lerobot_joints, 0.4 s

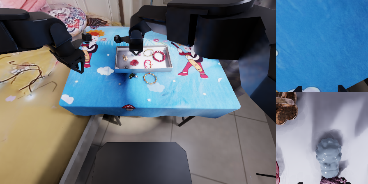R joints -78 -5 104 -30 -58 40 50, 721 31 44, 26 2 -97, 96 -4 26, 31. L joints 87 -54 -104 106 88 18 -73, 523 262 123, 1 0 -100, -57 -82 0, 29. Torso joints 160. Base. Camera 217 26 469, 50 -1 -87, -1 -100 0
{"right_j1.pos": -78.0, "right_j2.pos": -5.4, "right_j3.pos": 103.9, "right_j4.pos": -30.3, "right_j5.pos": -57.5, "right_j6.pos": 40.1, "right_j7.pos": 50.0, "right_grip.pos": 31, "left_j1.pos": 86.7, "left_j2.pos": -53.8, "left_j3.pos": -104.2, "left_j4.pos": 105.5, "left_j5.pos": 88.4, "left_j6.pos": 17.5, "left_j7.pos": -73.2, "left_grip.pos": 29, "t1.pos": 160.0, "forward.pos": 0.0, "left.pos": 0.0, "turn_left.pos": 0.0}

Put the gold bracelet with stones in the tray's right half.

{"right_j1.pos": -80.6, "right_j2.pos": -0.9, "right_j3.pos": 100.2, "right_j4.pos": -39.8, "right_j5.pos": -65.0, "right_j6.pos": 33.9, "right_j7.pos": 61.0, "right_grip.pos": 33, "left_j1.pos": 86.7, "left_j2.pos": -53.8, "left_j3.pos": -104.2, "left_j4.pos": 105.5, "left_j5.pos": 88.4, "left_j6.pos": 17.5, "left_j7.pos": -73.2, "left_grip.pos": 30, "t1.pos": 160.0, "forward.pos": 0.0, "left.pos": 0.0, "turn_left.pos": 0.0}
